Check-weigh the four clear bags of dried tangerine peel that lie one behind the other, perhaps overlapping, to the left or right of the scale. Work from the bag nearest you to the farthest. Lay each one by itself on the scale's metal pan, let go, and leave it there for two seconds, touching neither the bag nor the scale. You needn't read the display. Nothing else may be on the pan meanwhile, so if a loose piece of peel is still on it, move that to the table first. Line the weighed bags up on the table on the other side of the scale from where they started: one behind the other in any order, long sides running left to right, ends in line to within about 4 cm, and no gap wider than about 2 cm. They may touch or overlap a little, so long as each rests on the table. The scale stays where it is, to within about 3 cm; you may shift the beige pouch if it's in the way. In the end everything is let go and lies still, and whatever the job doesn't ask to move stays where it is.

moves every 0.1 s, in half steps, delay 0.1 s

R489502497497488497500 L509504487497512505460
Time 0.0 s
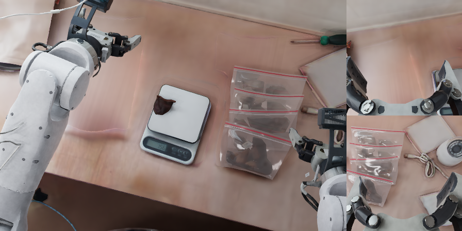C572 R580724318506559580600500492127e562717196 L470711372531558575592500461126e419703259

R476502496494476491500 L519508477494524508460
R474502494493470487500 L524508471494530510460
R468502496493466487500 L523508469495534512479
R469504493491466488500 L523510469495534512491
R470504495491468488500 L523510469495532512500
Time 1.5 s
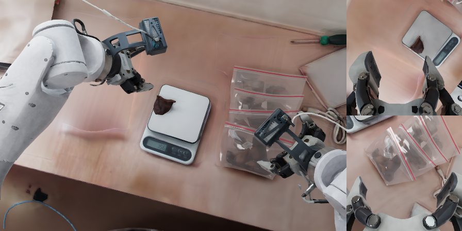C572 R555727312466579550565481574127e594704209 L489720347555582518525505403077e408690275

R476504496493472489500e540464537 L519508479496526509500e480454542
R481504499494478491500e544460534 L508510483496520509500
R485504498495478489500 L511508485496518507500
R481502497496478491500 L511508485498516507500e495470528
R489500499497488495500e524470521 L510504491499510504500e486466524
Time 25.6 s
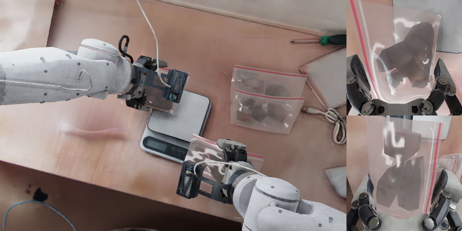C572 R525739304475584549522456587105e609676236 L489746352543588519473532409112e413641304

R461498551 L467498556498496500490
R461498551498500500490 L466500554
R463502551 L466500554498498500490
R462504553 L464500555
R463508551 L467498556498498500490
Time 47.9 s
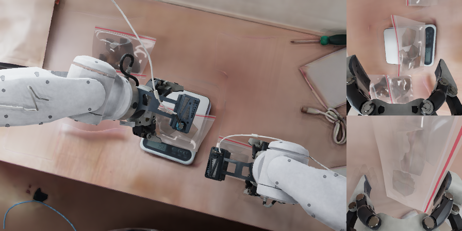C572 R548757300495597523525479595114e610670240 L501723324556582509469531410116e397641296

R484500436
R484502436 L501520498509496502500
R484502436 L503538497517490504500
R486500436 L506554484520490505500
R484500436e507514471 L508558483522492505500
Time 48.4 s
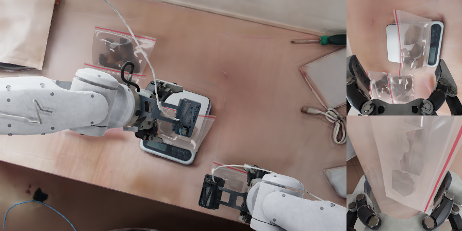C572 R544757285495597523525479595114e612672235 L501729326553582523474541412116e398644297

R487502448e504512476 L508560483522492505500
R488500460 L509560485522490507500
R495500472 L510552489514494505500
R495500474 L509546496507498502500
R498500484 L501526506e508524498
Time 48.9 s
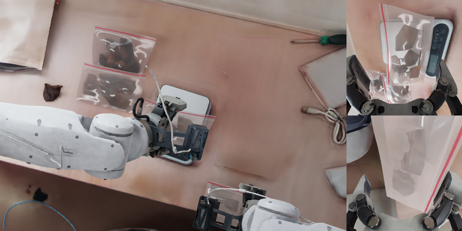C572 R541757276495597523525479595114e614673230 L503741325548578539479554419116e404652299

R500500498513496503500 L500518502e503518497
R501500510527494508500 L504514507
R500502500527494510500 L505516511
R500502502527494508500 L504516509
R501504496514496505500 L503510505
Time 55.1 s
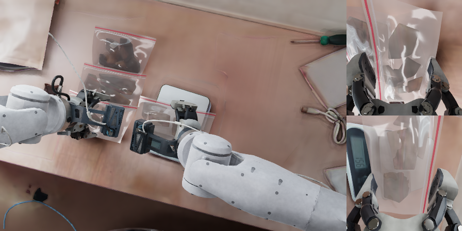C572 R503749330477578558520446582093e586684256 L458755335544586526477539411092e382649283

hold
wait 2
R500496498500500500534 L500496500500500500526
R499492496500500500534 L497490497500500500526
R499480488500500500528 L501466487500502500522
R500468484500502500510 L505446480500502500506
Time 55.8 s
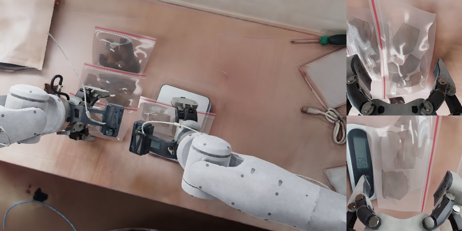C572 R503748328477579557520446582125e587683256 L458752334544586526476539411115e382648283

R508462483497500503500 L531442484499502496500
R517462485493498506500 L550446487497504495500
R528462489493500506500 L559448487497506495500
R516474496 L536468495
R522476496495498505500 L537470493497504497500
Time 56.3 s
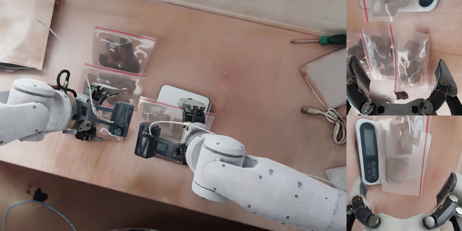C572 R507740324474580554522451584126e593680254 L467740331547585523475538411115e381644282

R532472490492498508500 L549464490495504497500
R532472498495500505500 L548464494497506497500
R530472495493498506500 L544472493497506497500
R536466489488498509500 L547476490497504497500
R547460492488500511500 L561480489497506495500e521516519
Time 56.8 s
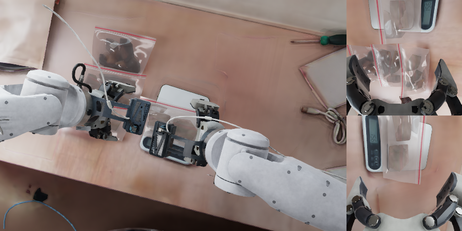C572 R514734320468583545523461589126e600677249 L478733328550585518473535410115e384644286

R544460493490498511500e535486466 L563488488495506495500e526520522
R541466492492498508500e529490470 L561496487495506495500
R537468493492500508500 L559498489495506495500
R522480496495500505500 L533502494
R524472498497500503500 L526484495
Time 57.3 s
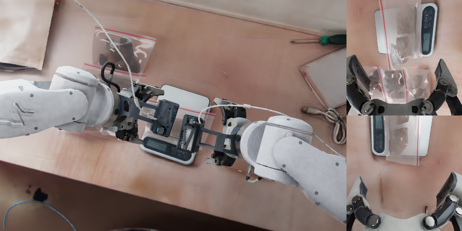C572 R523727318461584538524470592126e608672242 L492731326554583512470532410116e391647291

R532462490493498506500 L533468494498502499500
R544450495495500505500 L547452492497506495500
R544450493495500505500 L544454493497506497500
R526470495 L526472497
R511488503 L510490499
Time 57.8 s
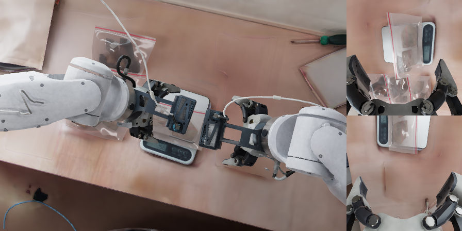C572 R532718315457584532525476594126e612668238 L501723324556582509469531410116e394647294

hold
hold
L501522498509494502500
L505546497518488506500
L506564484518488508500
L509566485520488507500
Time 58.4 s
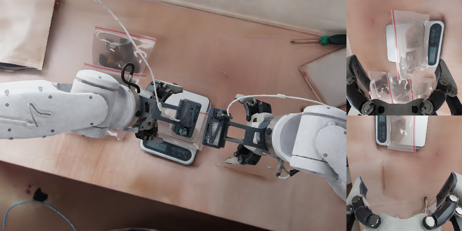C572 R532718315457584532524476594126e612667237 L501730326553582523475541412116e397650295

L506566490520486507500
L508562490518488508500
L504542491510494506500
L501532498
L501528510
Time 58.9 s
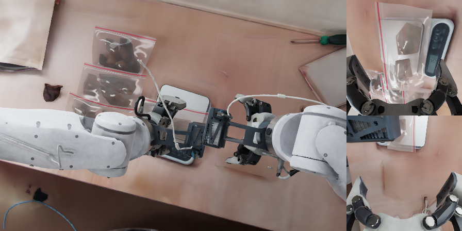C572 R532718315457584532524476594126e612667237 L503742325546580538480551417116e403658296

L502528510e507520496
L502524510e505520495
L501514506
L501510506
L501512506
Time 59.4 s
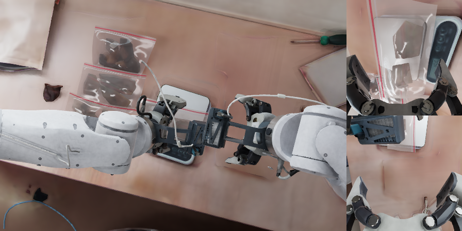C572 R532718315457584532524476594126e612667237 L503746327546580538480551416116e404661296

L501514506
L501514506
L501514506
L501516506
L500510502
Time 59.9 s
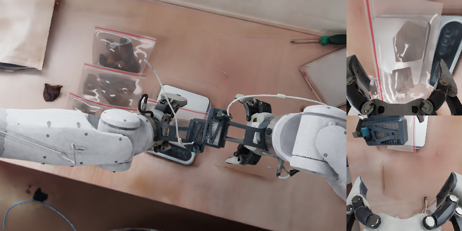C572 R532718315457584532524476594126e612667237 L504749329546580538480551417116e406662296

L498506500
L500502498
hold
L500502498500500500460
L500502498500500500460
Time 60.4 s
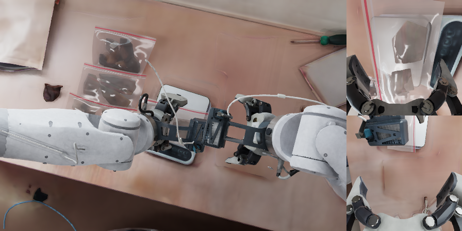C572 R532718315457584532524476594126e612667237 L504750329546580538480551416105e406662296

L500502498500500500460
L500502498500500500460
L500500500500500500460
L500500500500500500460
hold
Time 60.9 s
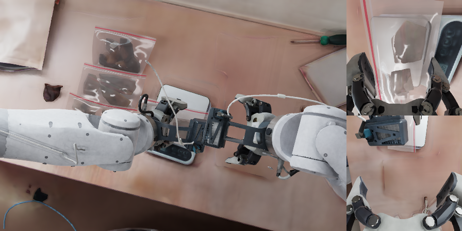C572 R532718315457584532524476594126e612667237 L504750329546580538480551417094e405661296

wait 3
L500476500
L500450500
L490436501500500498490
L477438500
L457466494498500500490
L450486490496500501490
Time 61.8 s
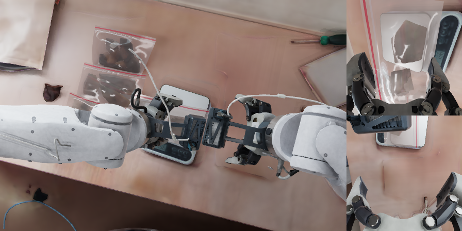C572 R532718315457584532524476594126e612667237 L499739328546581537479550416094e399656294

L443498488494500501490
L443500486494502501490
L443500486494500501490
L443498488
L443498488496500499490e455488462
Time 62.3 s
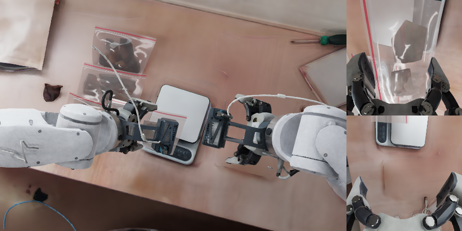C572 R532718315457584532524476594126e612667237 L484740324545583532478545413094e388651287

L443500486494502501490e457488459
L443500488494500501490
L445498487
L441500488496500501490
L442502484494500501490
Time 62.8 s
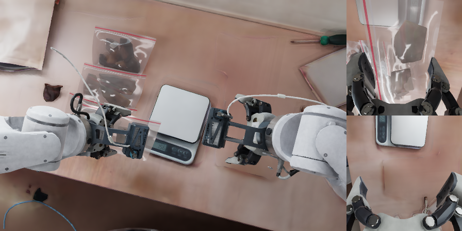C572 R532718315457584532524476594126e612667237 L469740320544585527477540411094e378647278

L441500486494500501490
L442500484
L443506488496500501490
L445514485492500502490
L459528492
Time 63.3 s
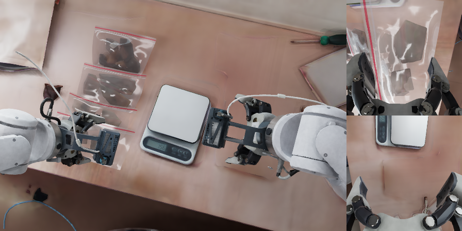C572 R532718315457584532524476594126e612667237 L455742315544587522476535410094e372643270

L475538500
L491528498
L496520499
L500518502
L500522502
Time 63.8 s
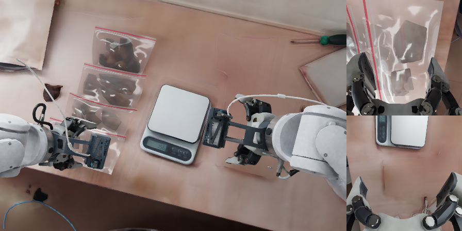C572 R532718315457584532524476594126e612667237 L452749315543587522476535409093e372644270

L500522502
L499512502
L499510502
L501512504
L500512502
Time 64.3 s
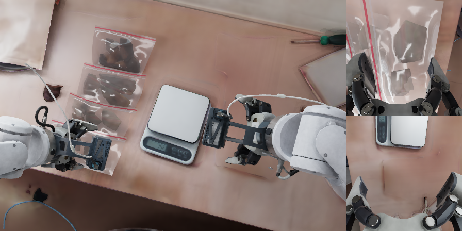C572 R532718315457584532524476594126e612667237 L452753315543588522476535409093e373646271

L500512502
L500514502
L500514502
L499506502
hold
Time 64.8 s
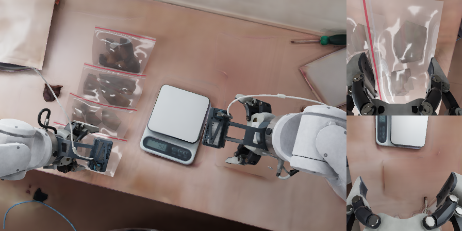C572 R532718315457584532524476594126e612667237 L452755315543588522476534409093e374647273

hold
hold
L500494500502500500533
L498490499502500500533
L496468491500500500528
L493450487500500500510
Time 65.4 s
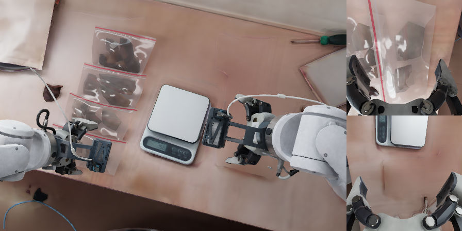C572 R532718315457584532524476594126e612667237 L451753313543588522476534409123e372645270

L472428497495500495500
L452418504487502491500
L442418517489502490500
L445424518489502490500
L449438519493500496500
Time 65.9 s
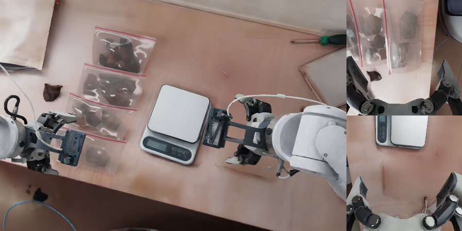C572 R532718315457584532524476594126e612667237 L441735312550586510475526407124e367636258

L452448521500498498500
L458452515499500496500
L456454513
L474472513
L492490508
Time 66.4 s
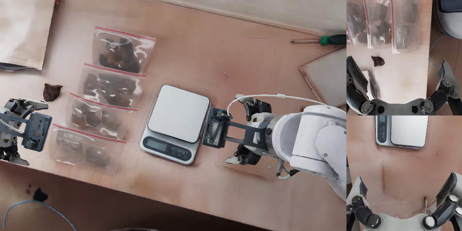C572 R532718315457584532524476594126e612667237 L431725315551586509476524406124e364632250

hold
hold
hold
hold
hold
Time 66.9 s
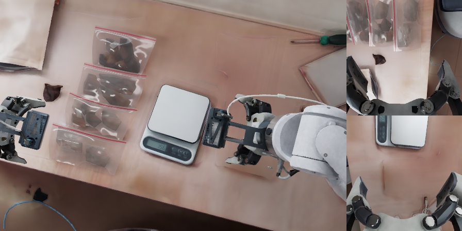C572 R532718315457584532524476594126e612667237 L431724315551586509476525406124e364632249

hold
hold
hold
hold
hold
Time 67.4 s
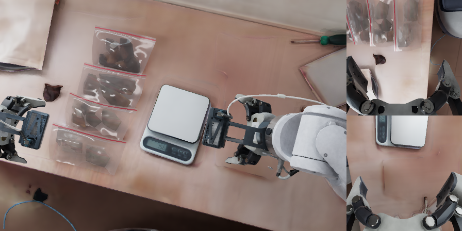C572 R532718315457584532524476594126e612667237 L431724315551586509476525406124e364632249

hold
hold
hold
hold
hold
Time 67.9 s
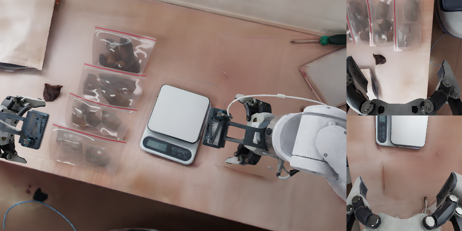C572 R532718315457584532524476594126e612667237 L431724315551586509476525406124e364632249

done
